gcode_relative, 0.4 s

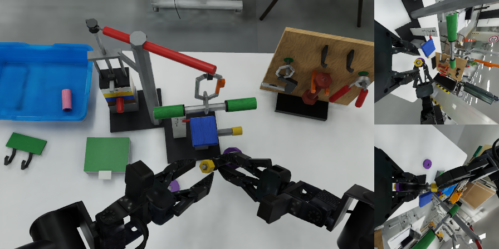R 384 -70 144, 50 76 -43, 79 -20 58, 19. L 350 -15 195, 56 -70 -43, -65 -70 30, 50. Camera 171 15 1012, 33 0 -94, 1 -100 0

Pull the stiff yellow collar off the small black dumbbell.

T1 G91 G1 X0.0 Y0.0 Z0.0 A0.0 B0.0 C0.0 S3.9
T2 G91 G1 X2.8 Y-3.0 Z-1.6 A-0.1 B-0.4 C0.1 S14.9
